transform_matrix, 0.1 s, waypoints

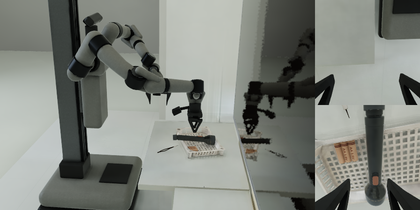R 494 -79 100, 1 -2 -100, -9 100 -2, 50. L 291 175 135, -3 -2 -100, -100 1 3, 89. Camera 496 -1750 828, -10 93 -34, 99 11 0
right matrix: -0.996 -0.087 0.008 0.494 -0.088 0.996 -0.022 -0.079 -0.007 -0.022 -1.000 0.100; gripper: 0.050
left matrix: -0.011 -0.999 -0.031 0.291 -1.000 0.012 -0.018 0.175 0.018 0.031 -0.999 0.135; gripper: 0.089

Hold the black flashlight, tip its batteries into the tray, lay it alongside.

right matrix: -0.993 -0.116 0.001 0.495 -0.116 0.993 -0.014 -0.071 0.001 -0.015 -1.000 0.093; gripper: 0.049
